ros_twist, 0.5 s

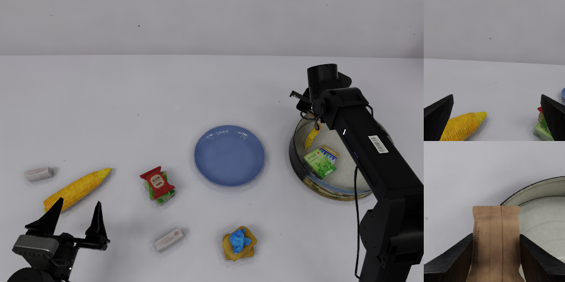R 531 -286 107, 56 -27 -79, -51 -86 -7, 41. L 239 284 142, 99 -11 1, -11 -99 9, 88. Camera 16 -1 788, 52 1 -86, 2 -100 0

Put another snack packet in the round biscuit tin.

right_twist: {linear: {x: -0.045, y: -0.114, z: -0.049}, angular: {x: 0.09, y: 0.06, z: -0.08}}
right_gripper: {position: 0.037}
left_twist: {linear: {x: 0.000, y: 0.000, z: 0.000}, angular: {x: 0.00, y: 0.00, z: 0.00}}
left_gripper: {position: 0.088}
